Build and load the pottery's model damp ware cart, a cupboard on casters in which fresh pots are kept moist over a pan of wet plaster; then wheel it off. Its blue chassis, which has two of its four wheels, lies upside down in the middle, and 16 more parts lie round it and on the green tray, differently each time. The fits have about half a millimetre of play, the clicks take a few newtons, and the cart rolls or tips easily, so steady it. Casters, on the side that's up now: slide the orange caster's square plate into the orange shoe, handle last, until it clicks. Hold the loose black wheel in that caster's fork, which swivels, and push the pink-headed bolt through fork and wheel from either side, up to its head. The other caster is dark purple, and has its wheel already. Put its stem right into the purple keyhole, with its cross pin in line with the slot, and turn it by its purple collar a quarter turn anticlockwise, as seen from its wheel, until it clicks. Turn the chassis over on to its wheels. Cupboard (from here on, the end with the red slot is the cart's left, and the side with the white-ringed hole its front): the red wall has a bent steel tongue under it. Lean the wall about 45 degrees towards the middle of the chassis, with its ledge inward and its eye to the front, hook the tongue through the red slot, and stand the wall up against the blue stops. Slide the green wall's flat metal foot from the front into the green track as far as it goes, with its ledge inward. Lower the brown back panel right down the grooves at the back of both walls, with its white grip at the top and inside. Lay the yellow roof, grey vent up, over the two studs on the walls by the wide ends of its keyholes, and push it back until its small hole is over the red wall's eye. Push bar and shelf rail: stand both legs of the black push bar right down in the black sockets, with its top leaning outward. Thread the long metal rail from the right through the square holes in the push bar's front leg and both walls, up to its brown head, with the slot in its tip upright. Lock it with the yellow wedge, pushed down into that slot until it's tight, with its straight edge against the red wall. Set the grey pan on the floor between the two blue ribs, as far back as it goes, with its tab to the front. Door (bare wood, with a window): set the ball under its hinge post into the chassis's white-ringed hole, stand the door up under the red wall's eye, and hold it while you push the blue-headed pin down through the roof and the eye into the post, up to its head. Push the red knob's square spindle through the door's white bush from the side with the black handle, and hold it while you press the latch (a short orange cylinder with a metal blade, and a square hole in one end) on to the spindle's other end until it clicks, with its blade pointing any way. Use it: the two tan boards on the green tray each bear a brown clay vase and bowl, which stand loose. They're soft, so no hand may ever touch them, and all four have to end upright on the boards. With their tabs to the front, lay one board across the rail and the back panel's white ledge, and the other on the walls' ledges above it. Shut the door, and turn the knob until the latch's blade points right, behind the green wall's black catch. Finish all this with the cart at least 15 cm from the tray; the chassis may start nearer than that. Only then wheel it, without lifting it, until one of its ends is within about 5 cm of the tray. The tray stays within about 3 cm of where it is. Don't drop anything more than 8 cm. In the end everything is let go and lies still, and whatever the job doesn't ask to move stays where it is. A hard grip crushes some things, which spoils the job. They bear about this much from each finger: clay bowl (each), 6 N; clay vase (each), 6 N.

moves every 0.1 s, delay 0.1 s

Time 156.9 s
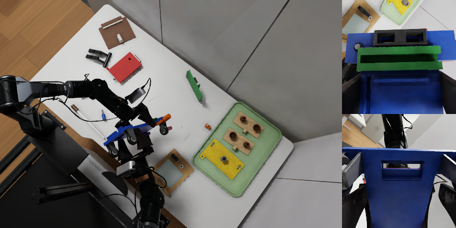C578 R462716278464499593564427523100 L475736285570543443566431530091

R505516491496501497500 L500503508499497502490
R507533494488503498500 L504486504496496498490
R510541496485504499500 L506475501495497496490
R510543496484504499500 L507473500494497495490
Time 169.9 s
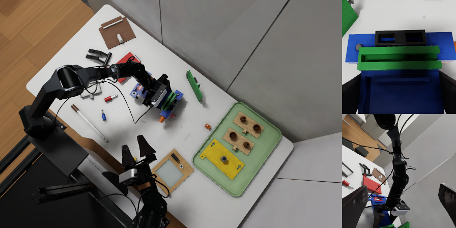C578 R464718273465501594561424523100 L491785328550581468445501417091

L499501500500500500509
L499501500500500500508
hold
hold
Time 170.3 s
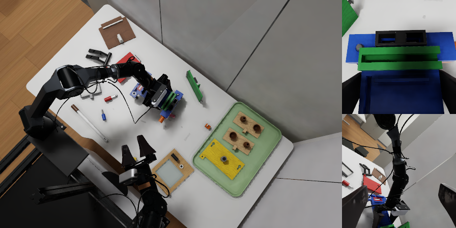C578 R464718273465501594561424523100 L491786328550581468445501417098

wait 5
R509499506500504499460 L494492505
R518498512499508498460 L489484509
R526498516499511498460 L484472511500499501500
R529495518499512498460 L480464511499498502500
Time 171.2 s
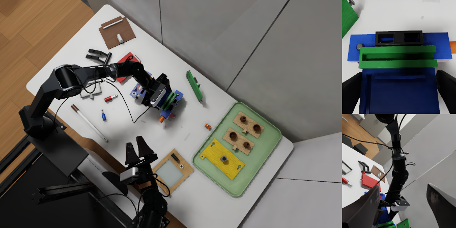C578 R467719274469503595561424522060 L490783328550580468445501417098

R527494516500511498473 L480466509499498503500
R529495516499511498489 L478466506498497504500
R531495517499512498500 L477466504498495506500
R534496518498514498500 L476464503497494507500
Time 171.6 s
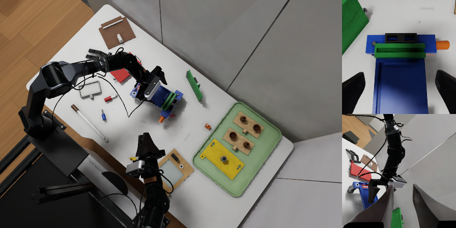C578 R475719279481506598562423517026 L484770331550581469447500415098

R526496513499510498500 L482474502498496506500
R530498514497512498500 L481476503497493507500
R535498515496513498500 L479475504497489508500
R538499516496514498500 L479473505496487508500
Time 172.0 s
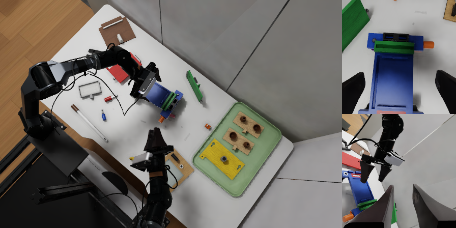C578 R485720284493510599562423512026 L479760331547583470452496412098

R541501514495515499500 L481478505496485507500
R543503514494516499500 L482486505495484507500
R541503512494515499500 L485492504495485507500
R542506511492515499500 L487496505494484507500
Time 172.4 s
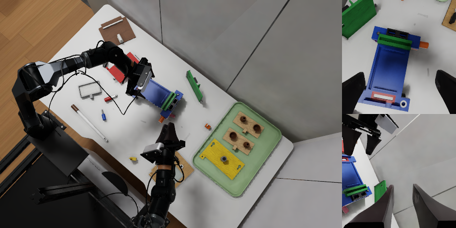C578 R497722288510517598563423508026 L474752332546585474467490406098

R542508510491515500500 L488497505493482506500
R537507508492513501500 L489498505494484505500
R537510507491512502500 L490498506494483504500
R538512506490513503500 L492499507494482504500
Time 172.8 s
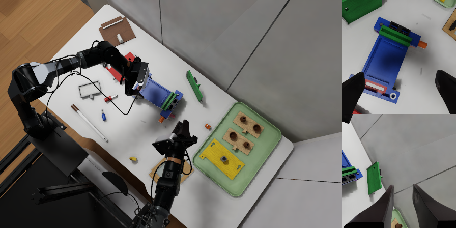C578 R509725291523526594564423506026 L471751332545586476482482403098

R533511506491511502500 L494499507495483503500
R533514505489511503500 L494500508495482503500
R535518504488511505500 L494501509494480503500
R528514503490509505500 L495501508496483502500
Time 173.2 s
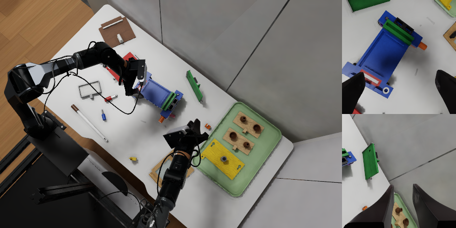C578 R521731293535540585567427507026 L469750332545586478502475403098

R526518503489508507500 L495502509495481502500
R527522504487508509500 L495503509494479502500
R527528505485507512500 L495504510492476502500
R523531506484506515500 L495504510492475502500
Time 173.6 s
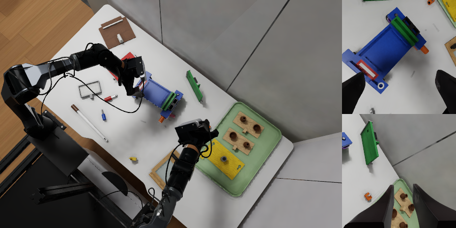C578 R530739293539555574574434510026 L467751333547586482522469408098

R515531509486501518500 L494505510492475501500
R509529512488500520500 L494505510492475501500
R503525516491496521500 L494505510492475501500
R499523519493494522500 L495505510491475500500
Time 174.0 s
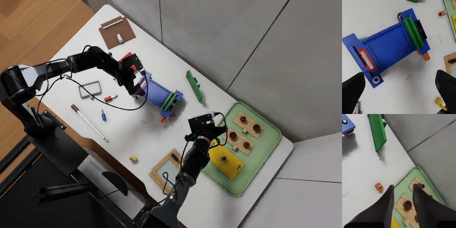C578 R536750296528574561586453517026 L465753334549586486546461420099

R495518524496491522500 L494506510491475500500
R492515528499490522500 L494507511491474500500
R490510532503488521500 L494508512491474500500
R489506535505487520500 L493508512492474499500
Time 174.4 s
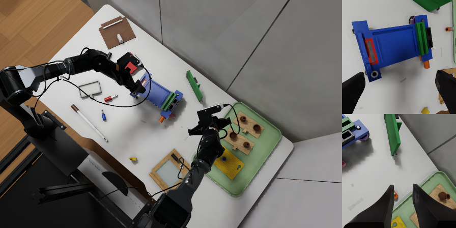C578 R536757302508581558593474524026 L463755335550586490563456436099

R491505540507488517500 L492508514493475499500
R493505543507489514500 L492508514494477499500
R495504537507491511500 L493506513496481499500
R495507536506492508500 L491508516497481499500
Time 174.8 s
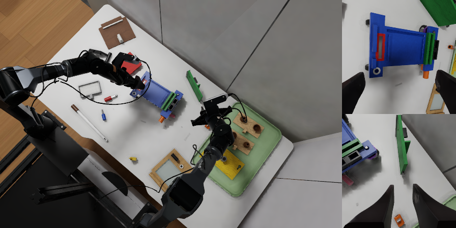C578 R534762315483577562594493535026 L460758337551586496579451462099

R494510537505492507500 L488511519498479500500
R495506529504495505500 L490509517499483500500
R492506523503496504500 L487513524503485501500
R490504520503497503500 L484517530506487501500
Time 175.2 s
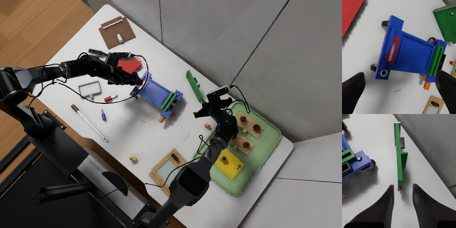C578 R535768325475573563592498539026 L457762341550586503585451480099

R490503519503497502500 L483518532508488502500
R490503516503497502500 L483519535512496504500
R490502514502498501500 L485520536516504506500
R492498510 L487520534519512509500
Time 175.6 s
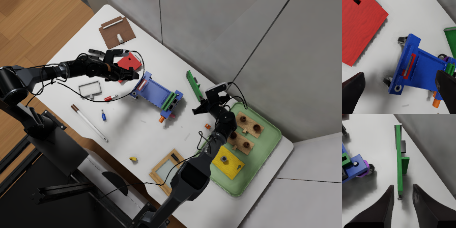C578 R533772329472572563591499541026 L452767349548587516588455484099

R494495508 L489518532519515510500
R496493506 L491516529519517510500
R498493505 L492515528518518510500
R497493505 L494514528517519510500
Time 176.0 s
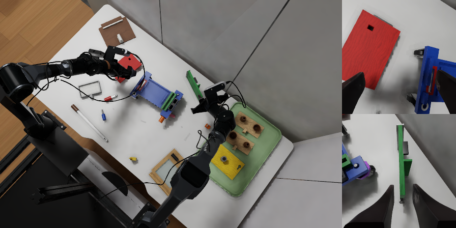C578 R532772330471572563591500542026 L448772357543587523588467465099

R497493505 L494514527517519510500
R497493505 L496514528517519510500
R497493505 L498512527516518509500
R497493505 L500508521512513506500
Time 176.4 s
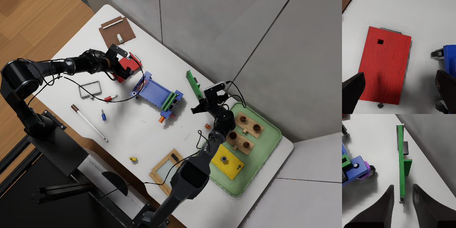C578 R532772330471572563591500542026 L445777363538588529581483443099

R498494504 L501508519510511505500
R498495503 L502508517508509504500
R499497502 L503508517508509504500
R500498501 L503506514506507503500
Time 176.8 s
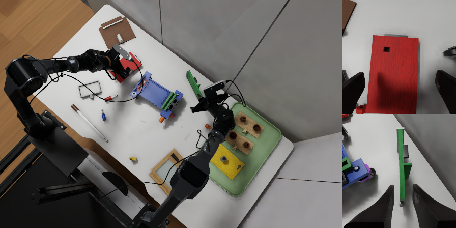C578 R531771331471572564591499542026 L444781368536587532572496431099

R500498501 L504505512505504501500
R500498501 L506505511503502500500
R500498501 L506506510
R500498501 L506507510
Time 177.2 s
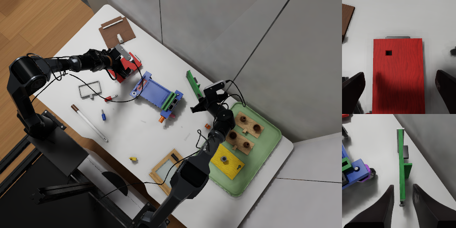C578 R531771331471571564591499542026 L444783370536587533568500427099

R500498501 L506506509
L505503509
L504501508
L503500507
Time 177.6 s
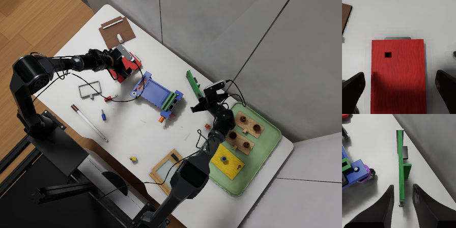C578 R532771331471571564591499542026 L445785371535588533568500427099

L503499507
L503499506
L503500506
L503500506
L503500506
L503499507
L503500506
L503500506
L503500506
L502500506
L502500506
L503500506
L503500506
L503500506
L503500506
L503500506
L502500505
L501499503
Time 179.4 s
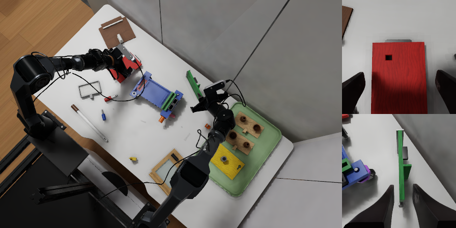C578 R532771331471571564591499542026 L446785372536587534568500427099

L501499502
L501499502
L501499502
L501499502
L505506507501501499500
L508511511502501498500
L508512511
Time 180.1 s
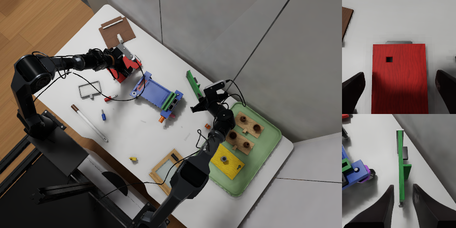C578 R531771331471571564591499542026 L447786373536587534568500427099

L507512508
L506510507
L506509506
L505508506
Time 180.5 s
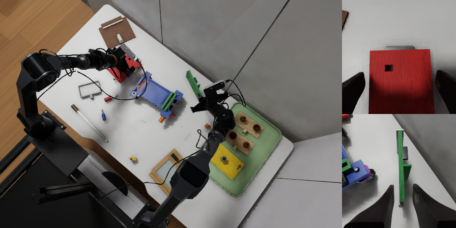C578 R531771331471571564591499542026 L449790375537586535567500426099

L503506505
L503506504
L504506504
L504507504
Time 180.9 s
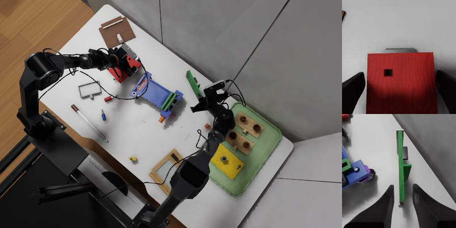C578 R531771331471571564591499542026 L450792377538586535568500426099

L503505504
L502503503500500500460
L501501502500500500460
L501500501500500500460
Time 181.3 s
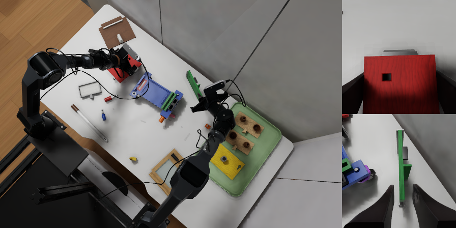C578 R531771331471571564591499542026 L450794377538586535568500426088

L500500501500500500460
L500500501500500500460
hold
hold
hold
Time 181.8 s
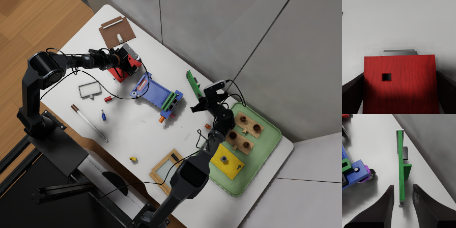C578 R531771331471571564591499542026 L451794377538586535567500426088

hold
L500492500
L500483500
L501477497498496499490
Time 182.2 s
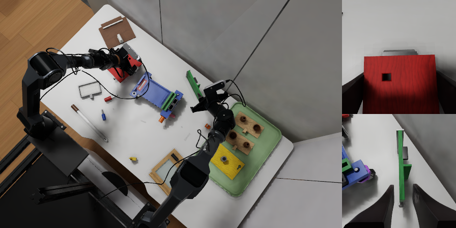C578 R531771331471571564591499542026 L451794377537586534567500426088

L503470494496492497490
L504470492492487495490
L505473488490485494490
L506477484488483494490
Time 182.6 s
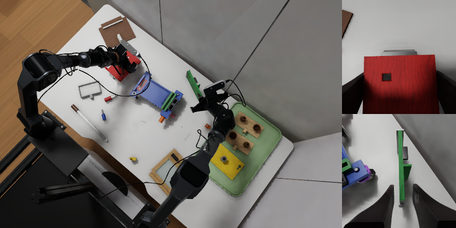C578 R531771331471571564591499542026 L450787377536587533574495433088

L506479482486481494490
L506480481486480494490
L506480481486479494490
L505481480486479494490
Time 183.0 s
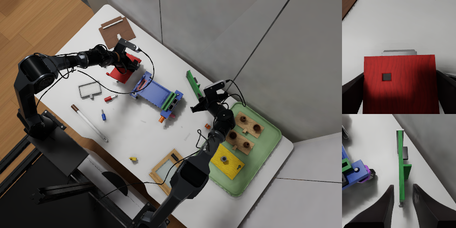C578 R531771331471571564591499542026 L451783373534589529584485449088

L505481480485479495490
L506482480485479495490
L507482479485478495490
L508483479486478496490
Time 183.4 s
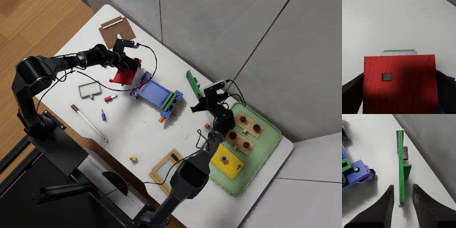C578 R531771331471571564591499542026 L453779368532592523593475473088

L508483479486479497490
L509483480486479497490
L509484480486479497490
L510484480485478497490
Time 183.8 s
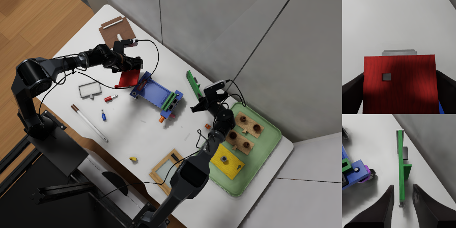C578 R531771331471571564591499542026 L456774362529594516595470504088

L510485479485478498490
L511486479485478499490
L512489478485479500490
L513492478485479501490
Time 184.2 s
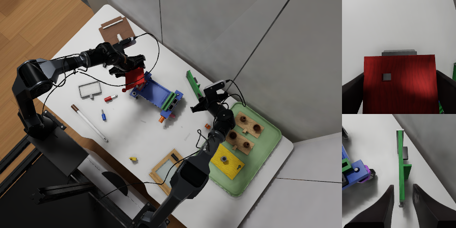C578 R531771331471571564591499542026 L459770357528595510590470531088

L513493478485479502490
L513494477485479502490
L512494477484478503490
L512494476484479503490
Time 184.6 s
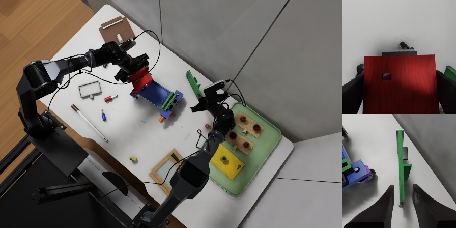C578 R531771331471571564591499542026 L464768352526597502580477555088

L512495476485479504490
L510496477486481505490
L509498478488483505490
L504499483491489504490
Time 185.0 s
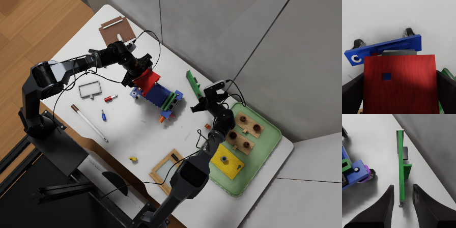C578 R531771331471571564591499542026 L469767347524597495565488575088

L502502486493492503490
L502504488495494503490
L502505489495494503490
L501504490496496502490
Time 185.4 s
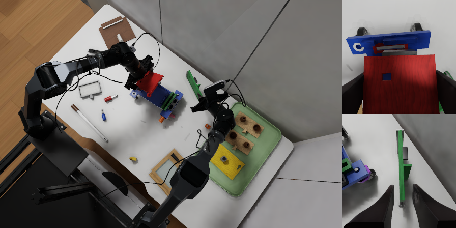C578 R531771331471571564591499542026 L471768345522597491558494581088

L500504492497498502490
L499505493
L499507494
L499506494
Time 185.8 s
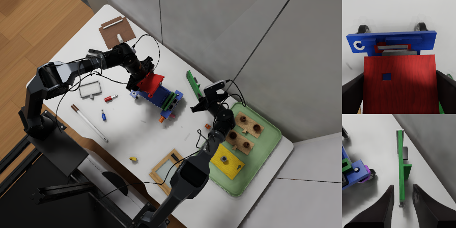C578 R531771331471571564591499542026 L471769344521597489556497583088

L498504494
L498502494
L499502494
L499501494
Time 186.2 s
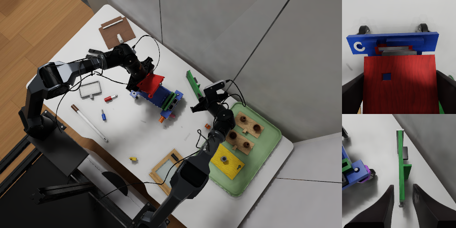C578 R531771331471571564591499542026 L471770344521597489556498583088

L499501494
L499501494
L499501494
L499501494
L499501495
L499500497
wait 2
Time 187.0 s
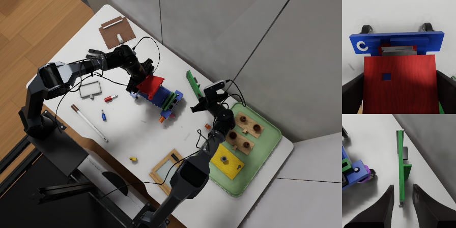C578 R531771331471571564591499542026 L470771342520597488556499583088

hold
L500500499500499499490
L500502497501498499490
L501501498
L501499499
L501497500
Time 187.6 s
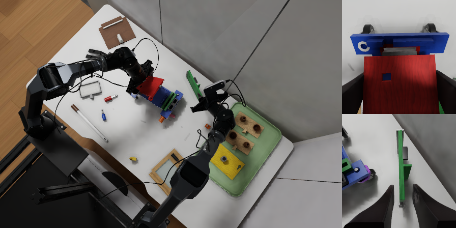C578 R531771331471571564591499542026 L470772341520597488554499584088

L500497501
L500497501
L500497501
L500497501
L500497501
L500497501
L500498501
hold
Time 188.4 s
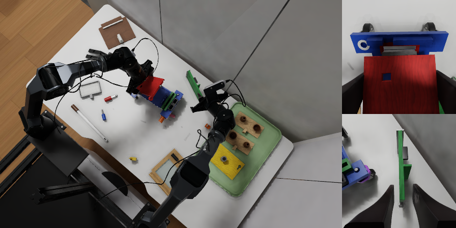C578 R531771331471571564591499542026 L470772341521597489554498584088

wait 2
L500503502
L499505503500501500490
L499505503
L499507503
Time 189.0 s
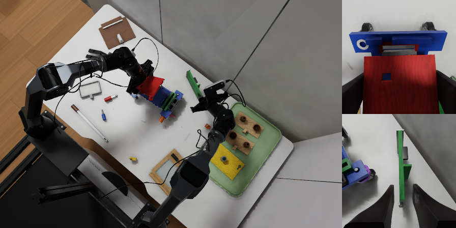C578 R531771331471571564591499542026 L471772341521597489554497584088

L499510503
L498512502
L498514502
L497514501
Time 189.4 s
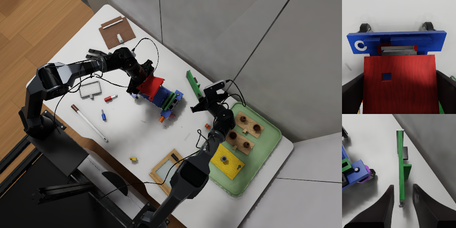C578 R531771331471571564591499542026 L471772342522597490554496584088

L496515500498500502490
L494517500498500503490
L493519499498500504490
L494519500498500504490
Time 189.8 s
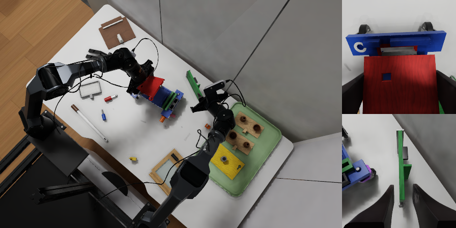C578 R531771331471571564591499542026 L471773342523597490554496584088

L494518500498500504490
L495516500498500503490
L496514500498500502490
L497512501
L497510501499500501490
L497510501
L497510501
L497510501
L497511501
L497511501
L497510501
L497510501
L497510501
L497510501
L497510501
L497510501
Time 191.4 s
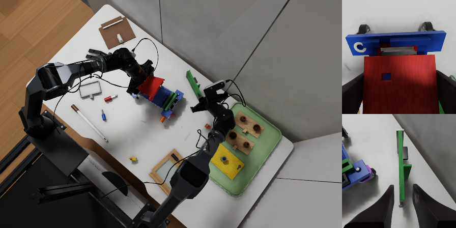C578 R531771331471571564591499542026 L471773342523597490554495584088

L497509500
L497509500
L497509501
L497509501
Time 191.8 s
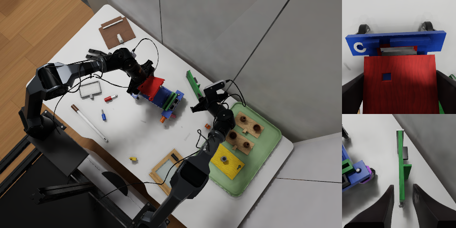C578 R531771331471571564591499542026 L471773341524597490555495584088

L497510501499499503490
L497511500498499503490
L497512500498499503490
L497512500498499503490
L497513500498499503490
L497514500498499503490
L496517499498499504490
L495519499498499505490
L494521498497499505490
L493523497497499506490
L493523497497499506490
L493522497497499506490
L494520498498499505490
L495517499498499504490
L495516499498499504490
L496514500498499503490
L498511500499499503490
L498510500
L498510500
L498511501
L497511501
L497511501
L497511500499499503490
L497511500
L497511500499499503490
L497511501499499503490
L497506500498499503490
L497502499497499504490
L498499498498499503490
L499497497
L499498497
